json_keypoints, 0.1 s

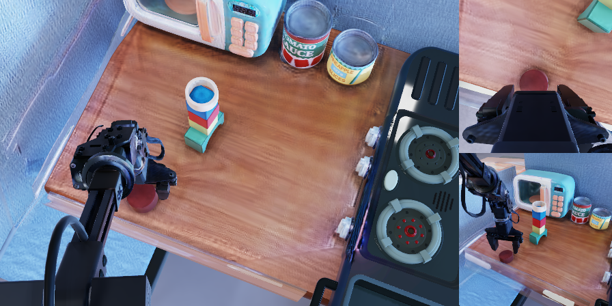R 254 119 48, 0 1 -100, 34 -94 -1, 55. Camera 87 -78 781, 33 13 -94, 38 -92 0
{"arm": {"points": [253.3, 118.2, 168.1, 241.2, 154.4, 48.3, 266.4, 84.0, 47.8]}}

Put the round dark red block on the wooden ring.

{"arm": {"points": [254.5, 121.7, 163.1, 240.4, 157.1, 43.2, 266.6, 86.0, 43.0]}}
